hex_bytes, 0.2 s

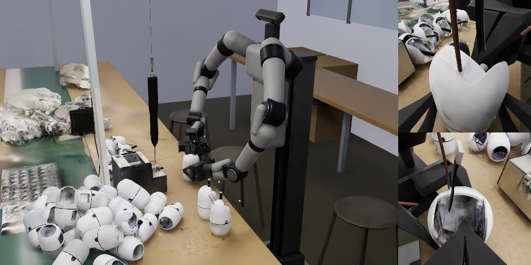R -37 783 1785, -1 47 -88, -100 -1 1, 0. L -31 805 1774, -69 23 69, 71 0 71, 70. Camera 857, 0 34 94, 100 0 0

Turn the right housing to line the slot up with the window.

8218038777EB89380EFFF801808805800800800518
